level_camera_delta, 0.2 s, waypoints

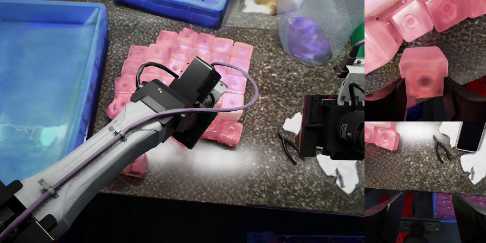R 258 455 153, 1 86 51, 100 0 -2, 72. L 2 590 220, 20 93 31, 77 5 -63, 47. Camera 705, 0 92 39, 100 0 0

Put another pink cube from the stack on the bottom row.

R500500500500500500499 L492512487500530498489
